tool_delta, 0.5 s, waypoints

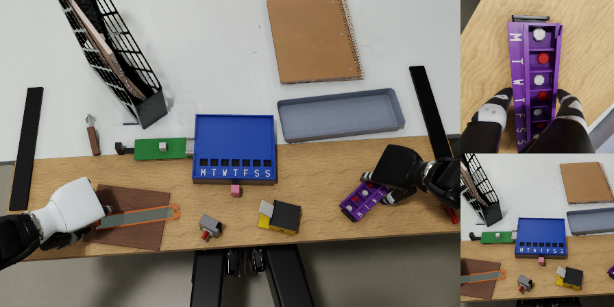R 306 879 329, -11 99 12, -66 -16 73, 50, tips 10 34 210, 15 98 204, -3 54 137, -25 64 135, -47 75 135. L -271 849 248, 14 99 1, 74 -11 67, 29, tips 7 50 190, 16 132 185, 25 88 133, 47 95 126, 69 106 120. Camera 891, 0 91 42, 100 0 0

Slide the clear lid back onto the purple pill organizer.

R500500500500500500485t500500500i500501500 L510502497503489540507t500500500i500499500r500500500
